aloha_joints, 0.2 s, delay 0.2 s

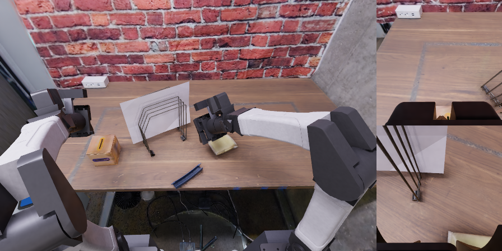R joints 29 103 70 -14 -1 1, 389 -27 73, 58 34 -74, 49 -87 -2, 54. L joints 28 85 63 -19 18 17, 372 405 157, 79 7 -61, 7 -100 -3, 0. Camera -73 53 630, 70 -1 -72, -2 -100 -1
[0.492, 1.476, 1.103, -0.325, 0.314, 0.298, 0.00, 0.512, 1.804, 1.218, -0.253, -0.010, 0.013, 0.73]

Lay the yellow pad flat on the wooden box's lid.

[0.492, 1.476, 1.103, -0.323, 0.314, 0.298, 0.00, 0.370, 1.949, 1.466, -0.628, -0.019, -0.031, 0.79]
